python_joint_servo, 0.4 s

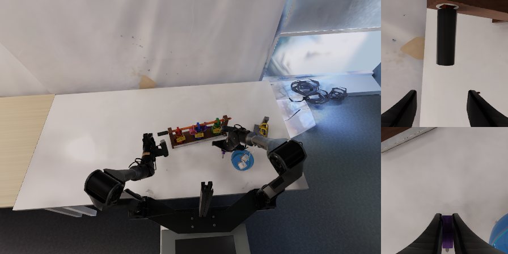R joints 29 93 -43 8 33 31, 250 -144 60, 14 16 -98, -14 -97 -18, 10. L joints -35 79 -11 -44 -43 103, 298 230 137, 90 0 -43, -43 -8 -90, 50. Camera -183 39 1031, 52 -1 -86, -6 -100 -3
right.servo_j([0.514, 1.627, -0.754, 0.148, 0.578, 0.537])
right.gripper.move(0.010)
left.servo_j([-0.606, 1.376, -0.198, -0.765, -0.756, 1.804])
left.gripper.move(0.050)

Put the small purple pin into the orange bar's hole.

right.servo_j([0.447, 1.499, -0.565, 0.077, 0.193, 0.412])
right.gripper.move(0.000)
